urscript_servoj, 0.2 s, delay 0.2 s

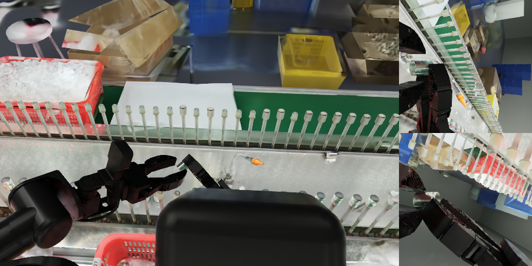R joints -10 -27 53 -113 90 14 9, 455 86 378, 77 64 0, -21 26 94, 25. L joints 3 67 -18 -129 52 16 -8, 435 118 379, 60 -72 -34, -77 -64 1, 41. Camera -48 37 1063, 67 3 -75, 5 -100 0
servoj([-0.1825, -0.4777, 0.9271, -1.9658, 1.5738, 0.2472, 0.1517]) # right
rq_move(194) # right
servoj([0.0520, 1.1607, -0.3185, -2.2587, 0.9162, 0.2865, -0.1346]) # left
rq_move(155) # left

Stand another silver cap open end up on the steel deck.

servoj([-0.1173, -0.4328, 0.8449, -1.9833, 1.2221, 0.2178, 0.0805]) # right
rq_move(220) # right
servoj([0.0153, 1.1568, -0.3133, -2.2785, 0.9394, 0.3280, -0.1236]) # left
rq_move(153) # left
